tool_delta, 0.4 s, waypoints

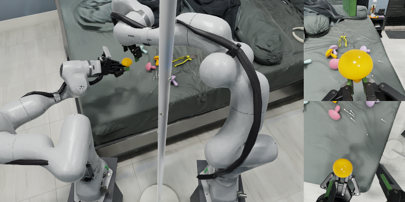R -116 833 832, 2 100 5, 65 3 -76, 87. L -155 944 852, 85 37 36, 43 -10 -90, 21. Camera 1138, -1 83 55, 100 1 0

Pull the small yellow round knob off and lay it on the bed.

R490479507498497506500 L498503497494504508480
